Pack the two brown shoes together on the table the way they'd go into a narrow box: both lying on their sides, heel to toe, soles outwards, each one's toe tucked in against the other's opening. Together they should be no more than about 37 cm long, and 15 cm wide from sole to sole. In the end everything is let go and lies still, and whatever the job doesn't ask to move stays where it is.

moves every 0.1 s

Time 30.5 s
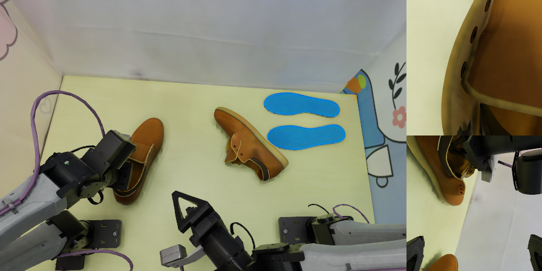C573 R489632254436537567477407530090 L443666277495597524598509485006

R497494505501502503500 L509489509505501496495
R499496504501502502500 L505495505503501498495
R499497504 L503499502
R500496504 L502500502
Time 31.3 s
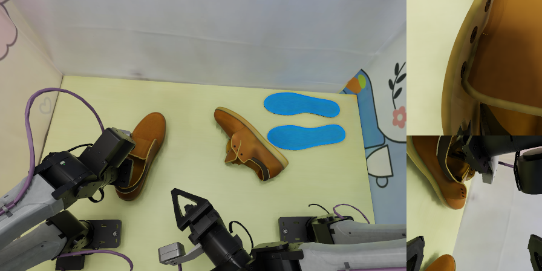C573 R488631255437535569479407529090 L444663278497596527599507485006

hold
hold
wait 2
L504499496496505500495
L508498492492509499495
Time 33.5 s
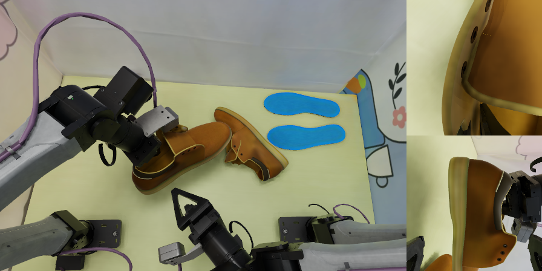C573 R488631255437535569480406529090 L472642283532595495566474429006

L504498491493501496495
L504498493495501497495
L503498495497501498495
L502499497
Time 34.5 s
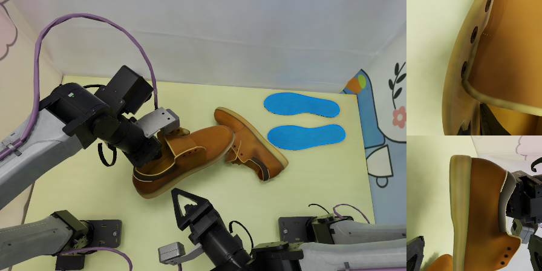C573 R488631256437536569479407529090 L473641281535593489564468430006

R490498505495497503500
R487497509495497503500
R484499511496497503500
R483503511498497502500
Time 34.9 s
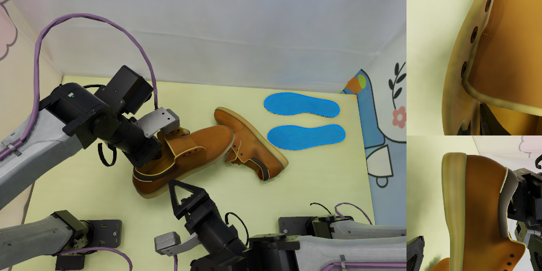C573 R486632260437538568481408533090 L473641281535593489564468430006

R485504507499497501500
R488502505500497501500
R491497501500497502500
R492495500500497503500
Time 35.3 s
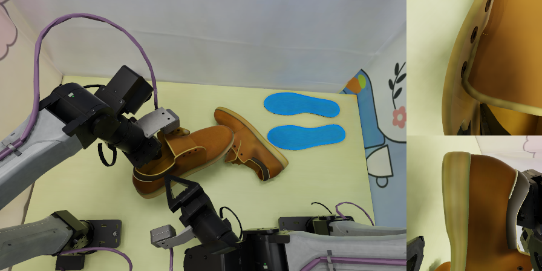C573 R484634262438539568480408533090 L473641281535593489564468430006

R494495498500497502500
R494496499500498502500
R495496499
R495496499
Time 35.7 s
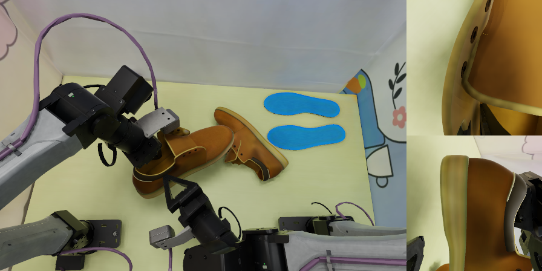C573 R483634262437538567480408533090 L473641281535593489564468430006

R496496499
R498497499
hold
hold
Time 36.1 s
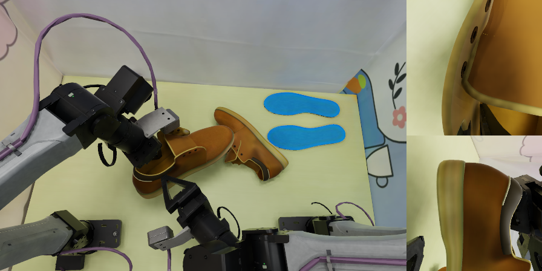C573 R482633262436537567481408533090 L473641281535593489564468430006

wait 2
R497500502
R494500504500499501500
R491502507
R489505509501499501500
R489505508
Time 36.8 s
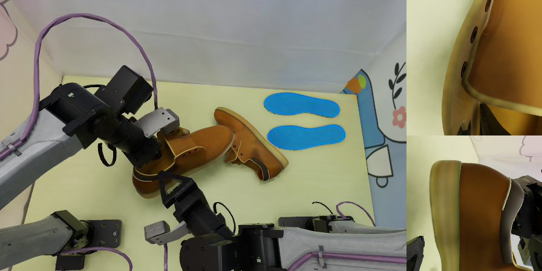C573 R480634264435537567481408533090 L473641281535593490565468430006

R489504508
R489503507
R488502508
R489504508
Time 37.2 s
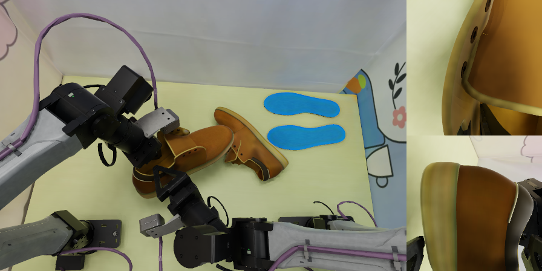C573 R477635267435537567481407533090 L473641281535593490565468430006

R490504508500500500500
R492504506
R493503504
R496502502
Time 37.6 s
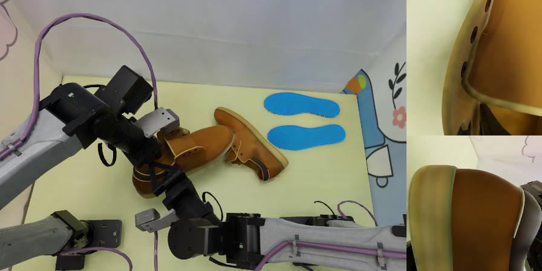C573 R475636269436537567481407533090 L473641281535593490565468430006

R498502501
R499501500500500500460
R499502500500500500460
R499500501500500500460
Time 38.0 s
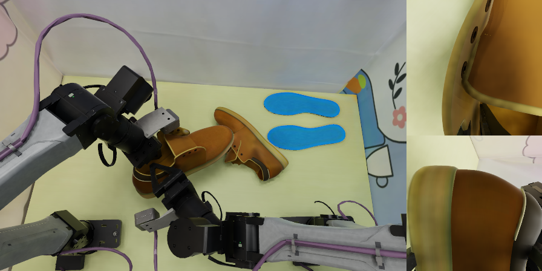C573 R475637270435537567481407533072 L473641281534593490565469430006

R500501500500500500460
R500501500500500500460
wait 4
L500500500500500499518
L500500500500500499518
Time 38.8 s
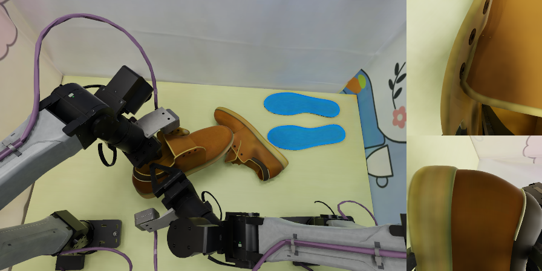C573 R475637269435538566480408533072 L474641281535593490564468430016

L500500500500500500514
R501496501 L498502499
R502494502 L497503499
R502494502 L497503499
R502495502 L497503498
R502495502 L496503498
R501495501 L495500497
R501495501 L494497497
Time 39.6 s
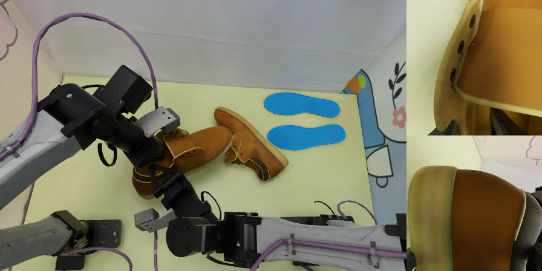C573 R474638269435538566479408533072 L474640281536593490564468430023

R501495501 L491489497
R501495501 L490482497500501501500
R501497501 L487471500502500500500
L486464503503500499500
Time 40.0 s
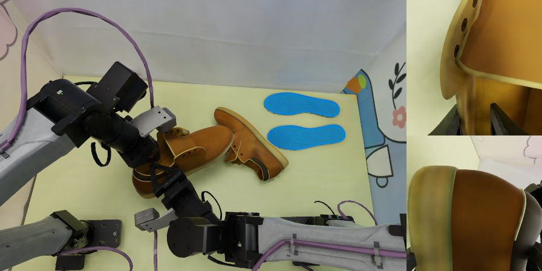C573 R475637269435537567480408533072 L471636280536593490564468430023

L477461506506498500500
L470461509507495502500
R501503500499501499490 L460464513508490503500
R503505500 L455468517507485504500
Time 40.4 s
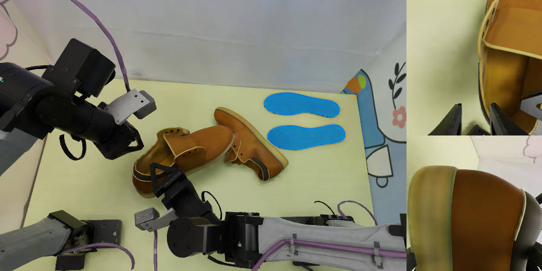C573 R475637270436537567481408533072 L463624285537593500570472434023

R505506503496505497490 L444472521509479506500
R506506506493508497490 L436474523511474507500
R501498510489512496490 L430474525513471508540
R494488514487515498490 L428473526515469509540
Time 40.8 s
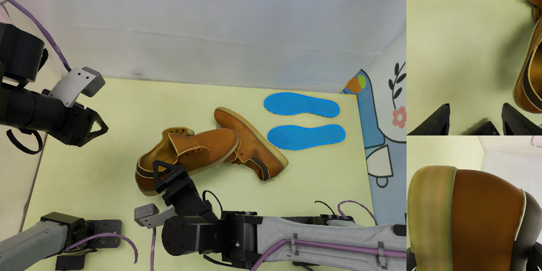C573 R475636271441542569483410540072 L443617292529594519588482456053

R488484516482517497490 L428472527515469509540
R488493515477518494490 L428473528515469510528
R494508516473521490490 L435475526513472509517
R499519515470522488490 L443477525513475508500
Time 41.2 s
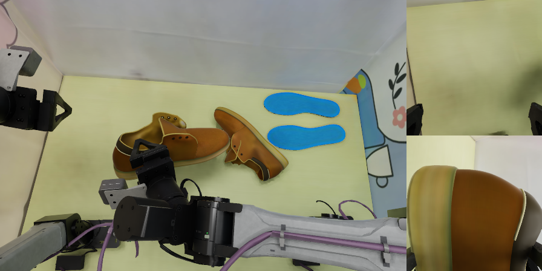C573 R467624279452552571498419558072 L421610299513592537598493484089

R506530513467524487490 L457481520510481506500
R511536512465525487490 L468485518508485505500
R517540510464527486490 L480490514506491503500
R521542508463528486490 L487493512504494502500
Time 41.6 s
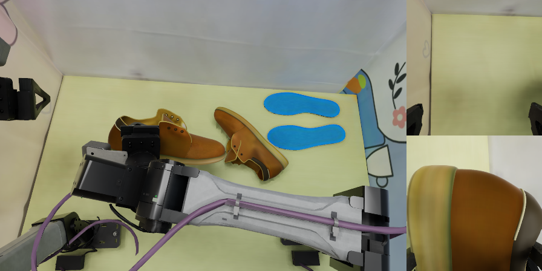C573 R464627287471573562514439578072 L413607301505590543600497496089

R526545505462528487490 L491494510504495502500
R530548503462528488490 L493494509503496502500
R534555501462528489490 L493494509503496502500
R535560500461528490490 L494494508503497502500
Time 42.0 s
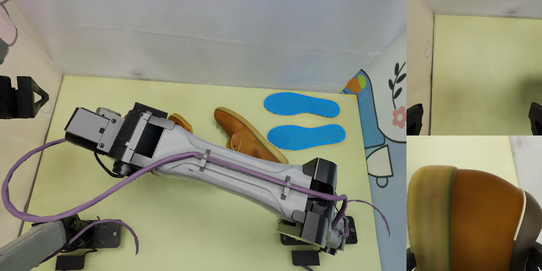C573 R467636295487589544537463585072 L412607302504590544600497497089

R535567500462525491490 L495495507503498501500
R533570501463523492490 L496497505
R531566497467520492490 L498498503
R531563492469518492490 L499499501
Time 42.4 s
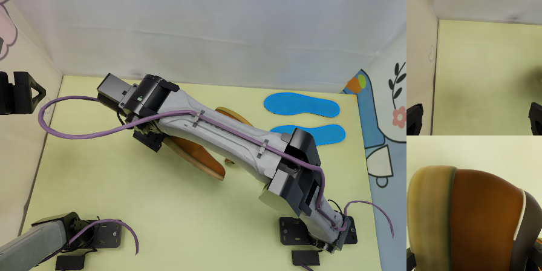C573 R475652304497598522557484581072 L411606304503589546600498499089

R527553484474513491490
R523544479478509492490
R516531477482505493490
R514523476485503493490
